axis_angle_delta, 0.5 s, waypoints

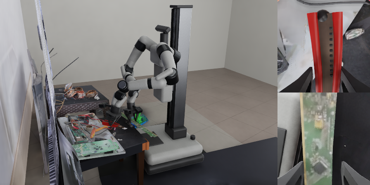R 320 134 58, -4 19 -98, 97 25 1, 41. L 500 261 132, 16 -20 -97, -76 -64 1, 31. Base. Camera 833 1616 840, -33 -88 -34, -94 35 0

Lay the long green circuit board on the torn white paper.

right position: 3.6 -17.8 4.7; rotation: 0.06 0.00 -1.00 31.1; gripper: 2.8
left position: 0.0 0.0 0.0; rotation: 0.38 0.91 0.19 0.1; gripper: 0.0
base: 0.0 0.0 0.0
